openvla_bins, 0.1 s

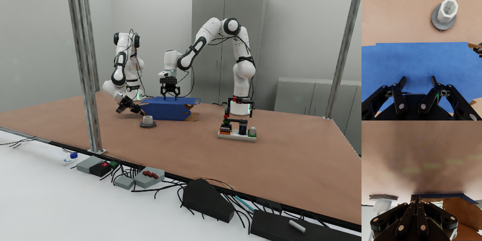R -286 -51 1572, 79 60 8, 16 -33 93, 0. L -77 -154 1579, -1 95 31, -99 -5 13, 81. Camera 487, 0 -95 -32

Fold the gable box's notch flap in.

130 129 128 128 128 127 0 128 128 128 128 128 128 230
